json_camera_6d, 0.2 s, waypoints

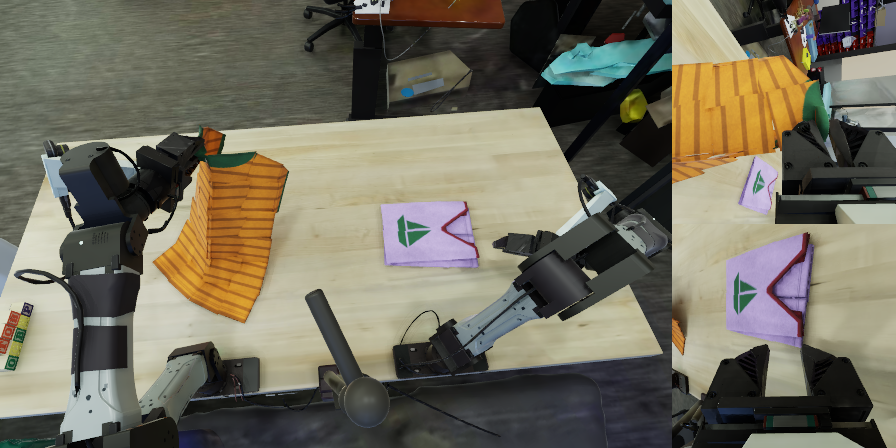R 381 55 835, -59 -7 81, 78 24 58, 39. L -257 -136 659, 26 -64 72, 34 -64 -69, 12. Camera 851, -1 -48 -87
{"right": {"position": [0.381, 0.055, 0.835], "rotation": [0.236, -0.968, 0.088, 0.775, 0.242, 0.583], "gripper": 0.039}, "left": {"position": [-0.257, -0.136, 0.659], "rotation": [-0.904, -0.425, -0.048, 0.338, -0.641, -0.689], "gripper": 0.012}}

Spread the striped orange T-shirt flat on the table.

{"right": {"position": [0.381, 0.054, 0.835], "rotation": [0.236, -0.968, 0.088, 0.775, 0.242, 0.584], "gripper": 0.040}, "left": {"position": [-0.258, -0.149, 0.688], "rotation": [-0.912, -0.386, -0.135, 0.374, -0.655, -0.656], "gripper": 0.000}}
